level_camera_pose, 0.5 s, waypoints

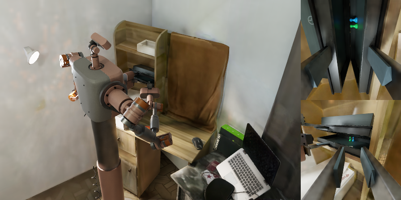R -5 1080 1780, -1 4 100, 100 0 1, 23. L -108 1084 1927, 59 14 80, -8 99 -12, 53. Camera 1438, 0 56 83, 100 0 0
R499770695499504600600500501023 L473771732559514580492599488053

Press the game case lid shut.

R499770695499504600600500501022 L473774731559505580497600496026
